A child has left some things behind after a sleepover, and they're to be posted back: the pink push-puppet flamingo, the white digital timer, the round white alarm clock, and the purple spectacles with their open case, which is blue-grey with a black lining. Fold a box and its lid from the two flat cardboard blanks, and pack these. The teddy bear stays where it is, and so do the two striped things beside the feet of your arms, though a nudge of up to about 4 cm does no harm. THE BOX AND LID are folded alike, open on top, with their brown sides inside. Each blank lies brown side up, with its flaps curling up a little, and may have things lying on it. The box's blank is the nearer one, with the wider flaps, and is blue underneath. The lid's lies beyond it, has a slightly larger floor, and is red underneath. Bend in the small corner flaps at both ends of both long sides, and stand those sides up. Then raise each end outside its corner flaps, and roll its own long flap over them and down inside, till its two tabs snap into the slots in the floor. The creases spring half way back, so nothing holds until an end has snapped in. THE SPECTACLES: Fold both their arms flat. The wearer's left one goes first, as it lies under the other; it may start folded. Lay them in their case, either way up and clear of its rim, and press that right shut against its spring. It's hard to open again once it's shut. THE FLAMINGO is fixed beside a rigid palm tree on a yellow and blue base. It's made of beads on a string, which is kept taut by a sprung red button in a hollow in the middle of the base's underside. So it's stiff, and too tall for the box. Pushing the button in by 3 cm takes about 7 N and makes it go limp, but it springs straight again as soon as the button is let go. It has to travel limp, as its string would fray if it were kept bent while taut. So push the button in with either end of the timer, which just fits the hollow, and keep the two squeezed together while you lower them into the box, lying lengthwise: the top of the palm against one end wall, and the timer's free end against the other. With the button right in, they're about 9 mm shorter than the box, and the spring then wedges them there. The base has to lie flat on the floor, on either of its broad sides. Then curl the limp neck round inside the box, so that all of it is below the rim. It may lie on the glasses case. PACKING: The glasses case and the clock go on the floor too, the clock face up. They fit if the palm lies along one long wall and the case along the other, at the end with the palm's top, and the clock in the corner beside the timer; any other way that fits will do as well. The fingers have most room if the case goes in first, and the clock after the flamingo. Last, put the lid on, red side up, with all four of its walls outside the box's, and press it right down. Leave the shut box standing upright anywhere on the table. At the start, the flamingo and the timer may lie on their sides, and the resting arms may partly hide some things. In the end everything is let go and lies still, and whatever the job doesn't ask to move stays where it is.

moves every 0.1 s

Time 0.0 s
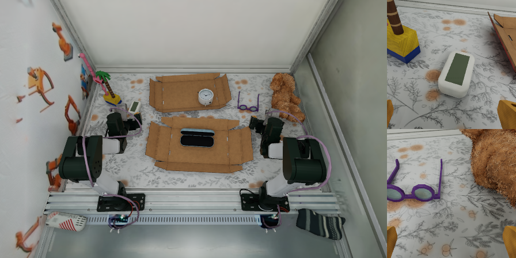C560 R587722391518539590598503479093 L415722400496543590600496506093

R498498504496495497495 L508493496500507500492
R496497507492489494495 L517487492501514500491
R494493511489485492493 L525479488502521500486
R494486515489482490495 L530472487504525500491
R492485514488480490493 L531472486503526500487
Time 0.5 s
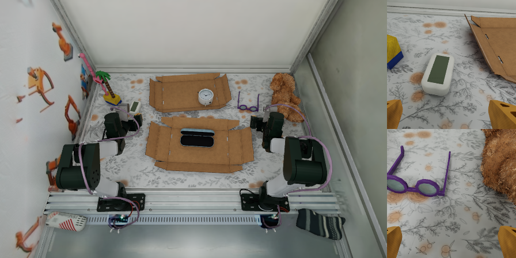C560 R586722394511548587599494491084 L421717397511542590599495490075

R491488511487479490500 L533476484502527501491
R491491508486479490494 L534477484502528501487
R490492507486479490500 L533474485503528501491
R490493507485479490493 L533470486504528500486
R491495507484479490495 L533465487505528500491
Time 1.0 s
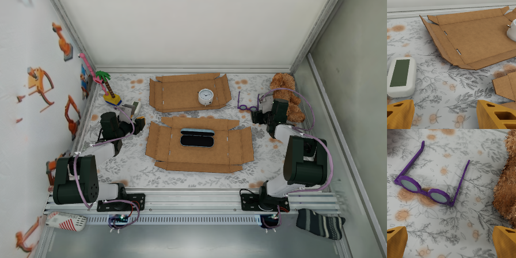C560 R584717400499559581598484513075 L431713391535542583593494464055

R492501506483479490493 L532465485506529500488
R492505503482479490495 L530468482506529500492
R491505502481479490493 L528471478505529500488
R490503502482478491495 L528471476505529500492
R489501502482478491493 L528470475506529499489
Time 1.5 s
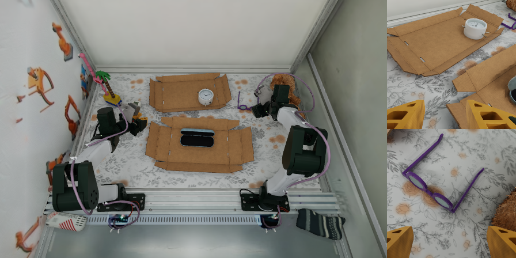C560 R582714406490574566588475541063 L442705385562540567575494434035

R488502500482478491495 L528469475506529499493
R486508500481478490494 L529470473506530499489
R484514499481478490500 L529470472506530498492
R482518499481477490493 L529472470505530498489
R484520498481478489495 L529475469504530498492
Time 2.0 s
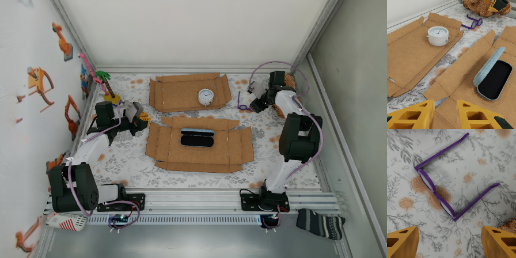C560 R578716412485586548571476566053 L450696378580537548552498415017

R487518498482479488493 L531477468503531497490
R488517498482479487495 L531479468502531497494
R488516498482479487494 L529481467501530497489
R490515496483481488500 L525481468500527496492
R493514492485484491500 L521483471500522496500
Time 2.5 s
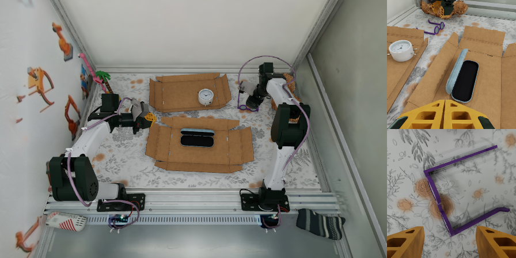C560 R572720417488594532550478584045 L459691371590537522523502403000

R494514490485485491495 L514488476499515495500
R495513492485486491495 L509490482499510495500
R494513494486486491500 L506490487498507495500
R495511491487490493500 L506490490498506495500
R496511487487491494495 L505489492499505495500
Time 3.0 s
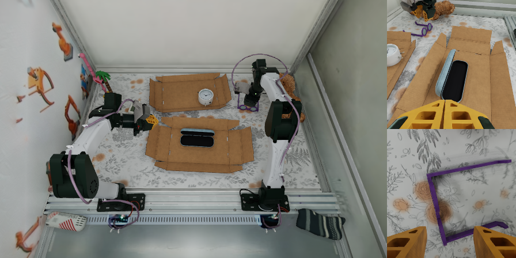C560 R570722420492597522536482592039 L460691368592537515515502401000

R497510488487491494495 L505488493499504495500
R496510491488490494500 L505488493499504495500
R495512491487489493500 L505488493499504495500
R496512489488491494500 L505488493499504495500
R498510487489494495500 L505488493499504495500
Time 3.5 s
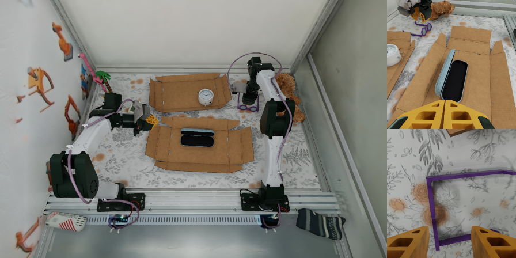C560 R568724422496599515526486596036 L460691368592536515515502401000

R500508484490496497500 L505488493499504495500
R501506486492498498500 L505488493499504495500
R501506487493498498500 L504489494499504496500
R501506488493498498500 L503493496500503497500
R500506489493498499500 L502497497
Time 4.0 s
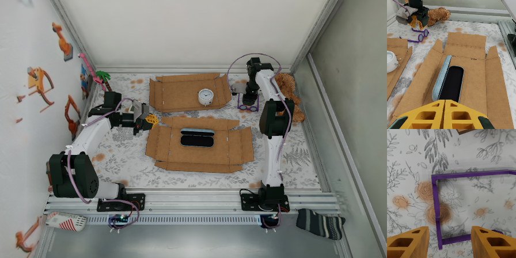C560 R568724421497599513524488596036 L461688367594533512512501401000

R500506489493499499500 L502500498
R500506489493499499500 L501501499
R500506489493499499500
R500507489493499499500
R500507489494499499500
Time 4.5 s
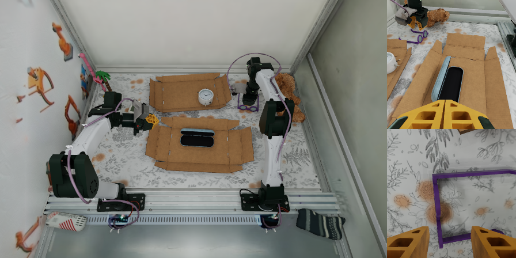C560 R568724421497599513524488596036 L462687366594533512512501401000

R500507489494499499500
R500507490494499499500
R500508489493499499500
R500507489494499499500
R500507490494499499500
R500507490494499499500
R500507490494499499500
R500507490494499499500
R500507490494499499500
R500507490494499499500
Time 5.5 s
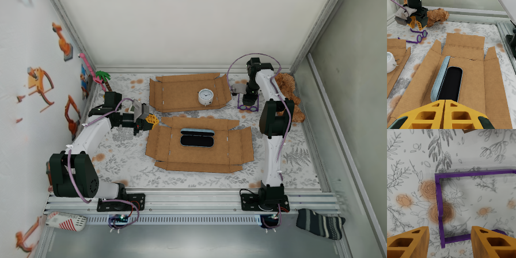C560 R568725420497599511524490597036 L462688366594532511512501401000

R500506492495499499500
R500503495497499499500
R499500497
R499499498
hold
R499507499498499500495
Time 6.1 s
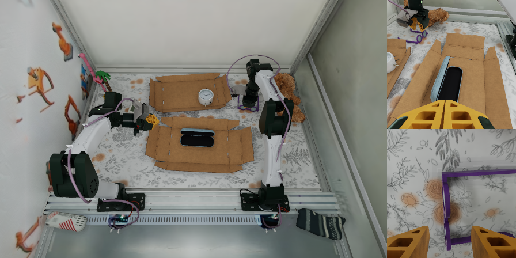C560 R568726418498600508523493597035 L462688366594532511512501401000

R498514500497499500495
R498518500496499499500
R498515500497499499500
R498510501498499500495
R499506502500500500495
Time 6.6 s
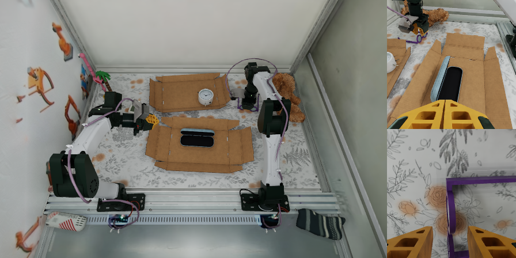C560 R568732418498600503523497597028 L462688366594532511512501401000

R500507503500500500494
R500509503
R500512503499500500500
R500512504
R500509504
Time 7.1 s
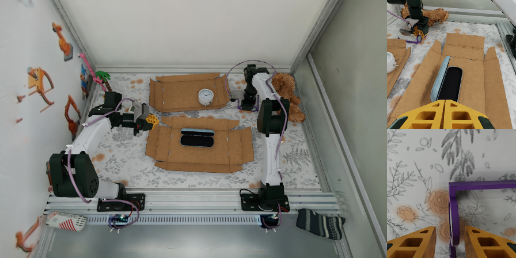C560 R568736417498600501523500597024 L462688366594532511512501401000

R500504505501500500495
R500500506502500500495
R500500506502500500491
R500500505502500500492
R500500505502500500495
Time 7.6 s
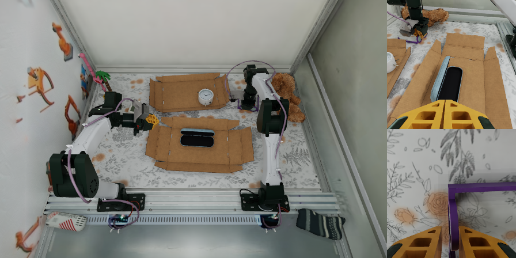C560 R568736417498600501523500597013 L462688366594532511512501401000

R500500505
R500500505
R500500505
R500500505502500500495
R500500505502500500495
R500500505502500500495
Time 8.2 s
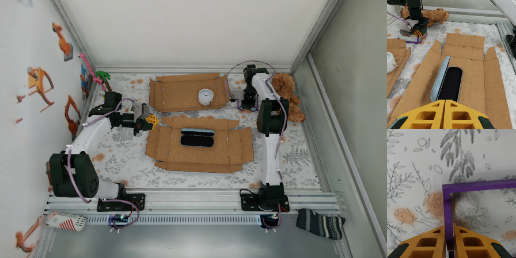C560 R568736417498600501523500597006 L462688366594532511512501401000

R500500505502500500495
R500500505502500500495
R500500504
R500500503501500500506
R500500502
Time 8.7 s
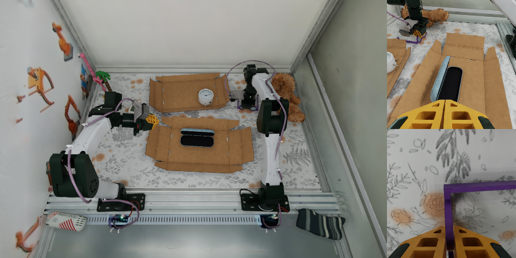C560 R568736418498600502523499597005 L462688366594532511512501401000

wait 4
R501486496501500500500 L501501499
R501471492502500500500 L501501499499500500500
R501471492
R501457490503500500500
R501443487505500500500
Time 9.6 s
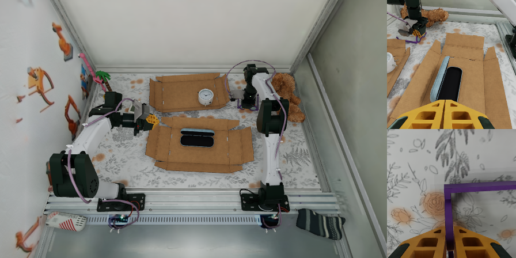C560 R568735418498600502523499597005 L462688366594532511511501401000

R501444488505500500500
R489449484510495503500
R478460477513489506500
R468468472516485508500
R460468480521483511500
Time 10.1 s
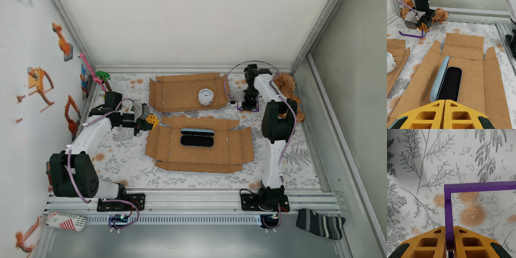C560 R563725407496600507514494599005 L462688366594532511511501401000

R458468488525482513500
R459469490526482513500
R460469490525482513500
R459469489525482514500
R458469488525482514500
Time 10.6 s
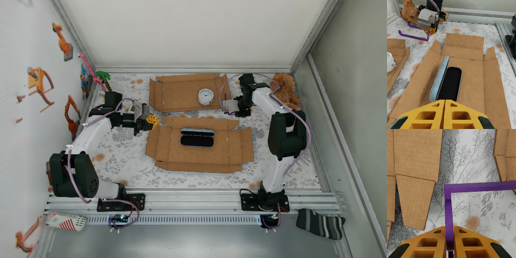C560 R550721399482595525494474596005 L462688366594532511511500401000

R458469486525482514500
R457468485525482515500
R457468485525481515500
R458467484525481515500
R458467484524481515500
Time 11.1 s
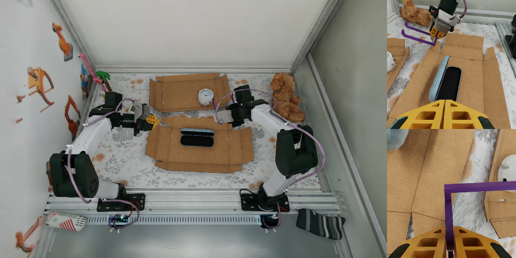C560 R536717389465586538478454586005 L462688366594533511511500401000

R461468486523483514500 L510498489501505500500
R464468487522484514500 L521496478501511500500
R468470489520486513500 L528494471502514500500
R469470488519486513500 L529492467503515500500
R469469487519486513500 L528490467504515499500
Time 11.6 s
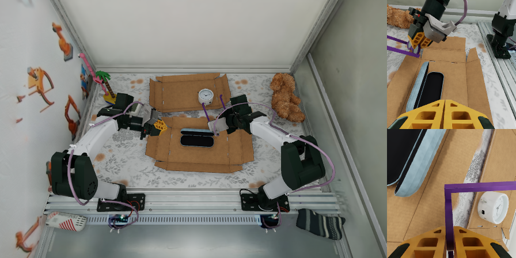C560 R524713383451576543469438572005 L472688357594533495496497400000

R470469485519486513500 L526488467505515499500
R467468482521485514500 L516490477505510499500
R463467479522483515500 L506492488505505499500
R460465477523482516500 L499492497505501498500
R459463476524481516500 L498492498505501498500
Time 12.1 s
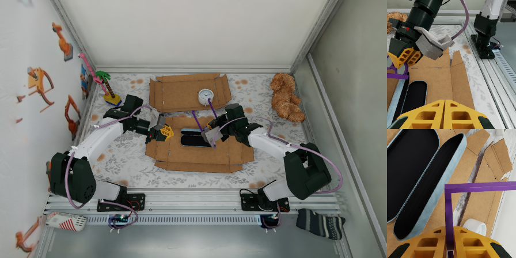C560 R512711374437564544463426556005 L477687350593533486486498401000

R471464485520486514500 L498493498505501498500
R474464486520487514500 L498493498505501499500
R476465487519488514500 L499493499504501498500
R475467483518487514500 L499492499504501498500
R480468486515490512500 L499492499505500498500
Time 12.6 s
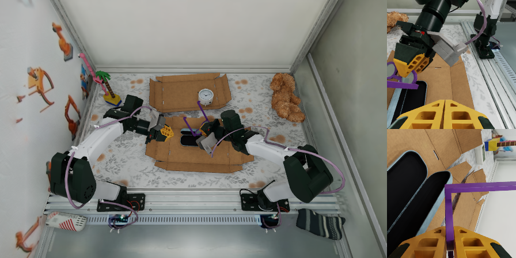C560 R503708369427554542462417539005 L477687350593533485485498401000

R483468489514491512500 L499492499505500498500
R485469489514492512500 L499492499504500498500
R486472488513492511500 L499493499504501499500
R487473488512492511500 L499493499504501499500
R489472489511493510500 L499493500504500499500
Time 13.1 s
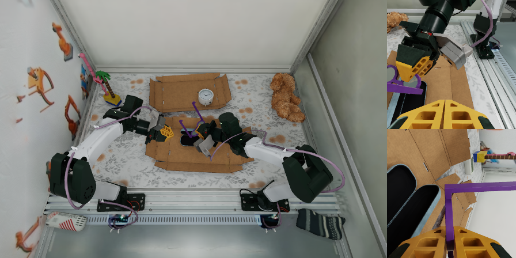C560 R499706367422547541463412530005 L477687350593533485485498401000

R489473489511493510500 L499493500504500498500
R490475488511493510500 L499493500505501498500
R491476489510493510500 L499493500504501498500
R493477491509494509500 L499493500504500499500
R494477493508495508500 L499493500504500498500
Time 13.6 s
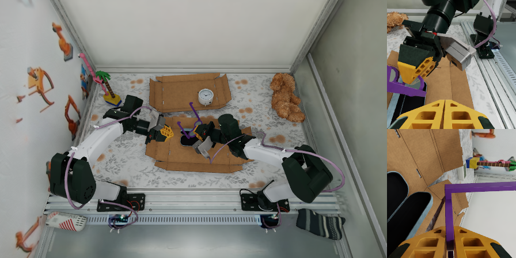C560 R496704365419543540464410525005 L477687350593533485485498401000

R496479493507496507500 L499493500504500498500
R496480493506496507500 L499493500504500498500
R497481493506497507500 L499493500504500499500
R497480494506497507500 L499493500504501499500
R497480494506497507500 L499493500504500499500
R498480494506497507500 L499493500504500498500
R497480494506497507500 L499493501504500498500
R498481494506497507500 L499493500504500498500
R497480494506497507500 L499493500504500499500
R498480494506497507500 L499493500504500499500
R498480494506497507500 L499493500504500499500
R498480494506497507500 L499493500504500499500
R498481494506497507500 L499493500504500499500
R498480494506497507500 L499493500504500499500
R498481495506497507500 L499494501503500499500
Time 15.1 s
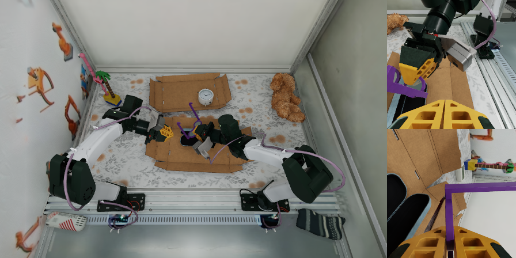C560 R496703364418542539465409523005 L477686349593533486485499401000

R498481496505498506500 L499496501
R498482496505498506500 L499497502
R498483496505498506500 L500497502
R498483496505498506500 L500497502
R498483496505498506500 L499497502
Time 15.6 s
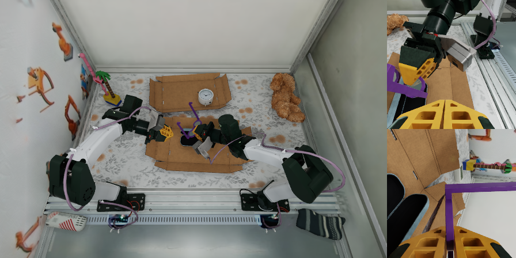C560 R496703364418541539465409523005 L477686349593533486485499401000

R498484496505498506500 L499497502
R499484495504498505500 L500497502
R499486496504498505500 L500497502
R499487497503498504500 L499497502
R499489497503499504500 L499497502
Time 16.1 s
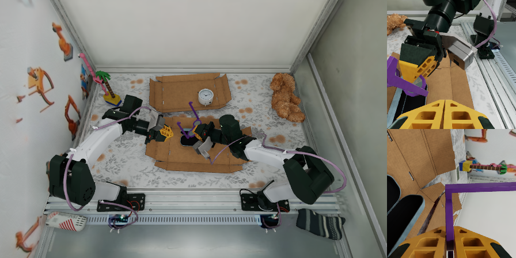C560 R496701364417539539467408521005 L477686349593533486485499401000

R499490497503499503500 L499497502
R499490498503499503500 L500497502
R499490498503499503500 L507501505503500498500
R500490498503499503500 L513505507503499498500
R500490498503499503500 L519509508502498497500
R499490498503499503500 L522511510502497497500
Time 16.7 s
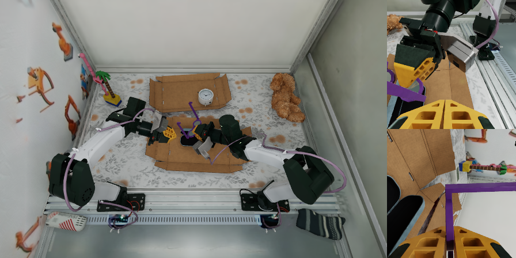C560 R495701364416539539467408521005 L481689349594531484484499401000

R500490498503499503500 L522509515503496497500
R500490498503499503500 L523508518504495497500
R500490498503499503500 L522505532504494498500
R500490498503499503500 L522504544503494500500
R500490498503499503500 L519503549503494501500
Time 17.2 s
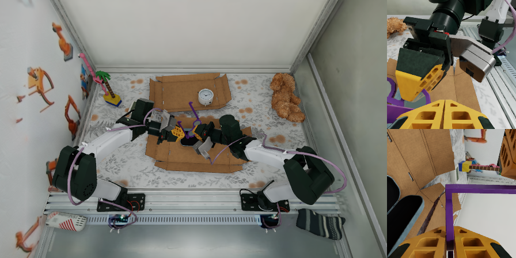C560 R495701364416538539467408520005 L488692354595528485485498401000

R499491498502499503500 L521503548505495501500
R499494499 L521505542505496500500
R499497500 L520510537504497500500
R500499500 L514509529504497501500
L513508525505496501500
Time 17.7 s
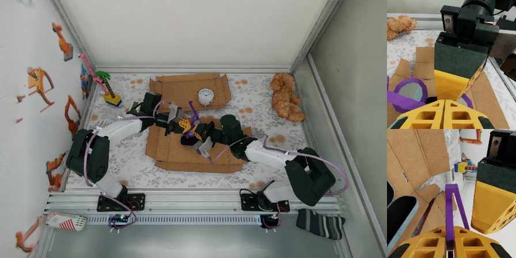C560 R495699363415536539469407518005 L494695364595528486486498401000

L512507522505496500500
L513510522505497500500
L512511522504496501500
L511510521504496501500
L509506520505496501500
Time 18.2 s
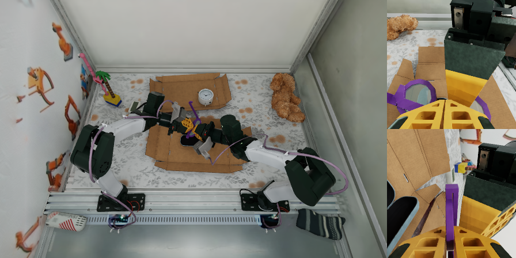C560 R495699363415536539469407518005 L497697366595528486486499401000

L509507518504496501500
L509510517504496501500
L509513516503496502500
L507513515502496502500
R499498500 L506513514502496503500
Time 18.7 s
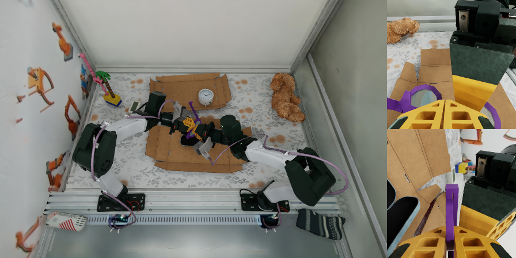C560 R495699363415536538469407519005 L499698367595526486485501401000

R499497500 L505512513501496503500
R499497501 L504513513501496503500
R500497501 L504513513501496503500
R500497501 L504512513501496503500
R500497501 L504513513501496503500
R500497501 L504513513501496503500
R499497501 L504513513501496503500
R499497501 L504513512501496503500
R499497501 L504512512501496503500
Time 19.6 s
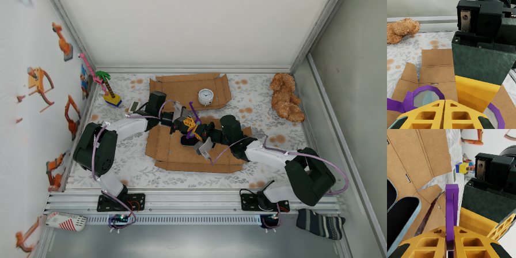C560 R495700363415537538468407519005 L499698368596526486485502401000

R499496501 L503511511500496503500
R499495502 L503510510500496503500
R499495502 L503510510500496503500
R499495502 L503510510501496503500
R499495501 L503510510501496503500
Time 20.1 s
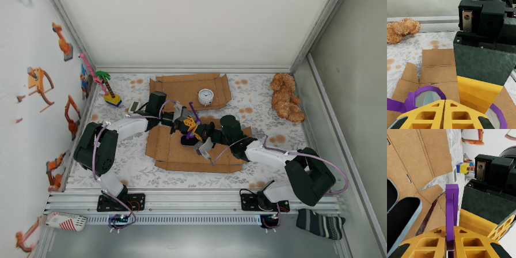C560 R495700363415537538468407519005 L499698368596526487486502401000

R499495502 L502510510501496503500
R499495502 L502510509500496503500
R499496501 L502510509500497503500
R499496501 L502510509500497503500
R499495501 L502510509500497503500
R499495502 L502510509500497503500
R499496501 L502510509500497503500
R499495501 L501510508500497503500
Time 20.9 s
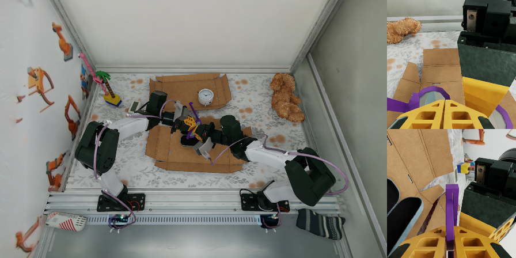C560 R496701362416538538468408520005 L500699369596526487486502401000

R498494502 L501508505500497503500
R498493502503500502500 L500506504500497502500
R498492503503500502500 L500505503500498502500
R498492503503500502500 L500505502
R498492503503500502500 L500504502
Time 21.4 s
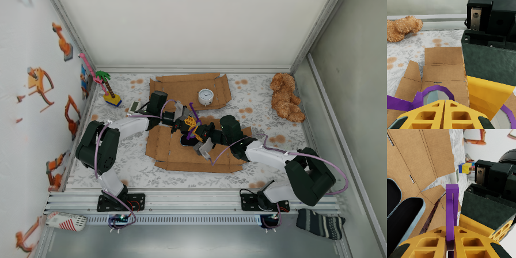C560 R496701362416538538467408521005 L500699370596527488487502401000

R498492503503500502500 L500504502
R498492503503500502500 L492494502500498502500
R498492503503500502500 L484483503499497502500
R498492502503500502500 L477477510499497502500
R498493502503500502500 L471472515
R499496501 L468468518
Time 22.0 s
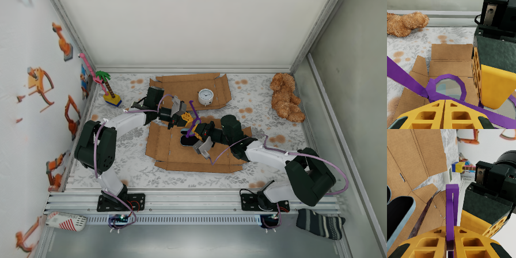C560 R495698363414533539471406517005 L495696375595531492491500400000

R500503500 L469466516
R501507499497500497500 L486475518501504498500
R502509499497500497500 L503486522498506497500
R502509498496500497500 L514494525497506497500
R502509498496500497500 L511494515497505496500
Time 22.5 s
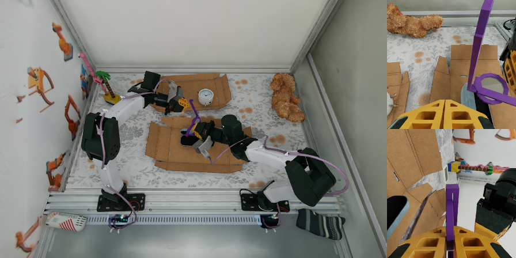C560 R495696364414532540472405515005 L493692389594533494493502400000

R502510498496500496500 L520492506499505496500
R502510498496500496500 L531491500500505495500
R502510498496500496500 L532491500500504495500
R502510498496500496500 L528493498501503495500
R502510498496500496500 L520491498502500496500
